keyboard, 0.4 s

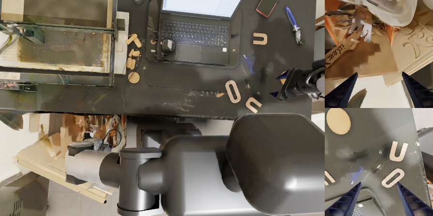R 579 829 104, 0 100 0, -44 0 -90, 74. L -352 1199 -216, -39 92 -9, 1 -10 -100, 93. Camera 992, 9 100 1, 100 -9 0

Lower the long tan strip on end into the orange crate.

L> d3 r67 s8 k1 q2 l17
